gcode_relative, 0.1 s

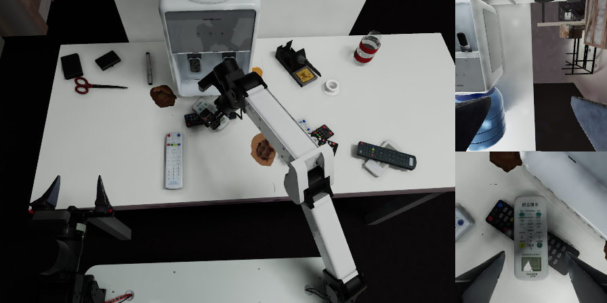R 504 -13 68, 29 30 -91, 71 -70 -1, 74. L 245 305 203, 100 -1 0, 1 100 4, 88. Camera -3 -4 893, 41 -4 -91, -3 -100 3

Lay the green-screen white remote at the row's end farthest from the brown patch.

T1 G91 G1 X0.7 Y2.4 Z-9.7 A-0.1 B-0.1 C0.5 S74.8
